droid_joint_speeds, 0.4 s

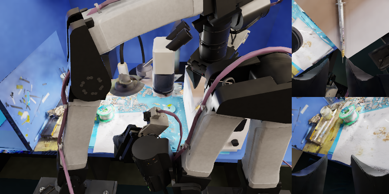R joints 91 99 19 69 59 42, 128 110 92, 85 52 -9, 39 -75 -54, 40. L joints -65 111 123 -84 -16 -23, 191 -105 238, 37 -15 -92, -62 -77 -12, 28. Camera -246 -7 557, 77 9 -63, 8 -100 -4

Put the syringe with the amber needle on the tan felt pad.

[0.00, 0.00, 0.00, 0.00, 0.00, 0.00, 0.54, 0.03, 0.10, 0.08, -0.05, 0.03, -0.02, 0.68]
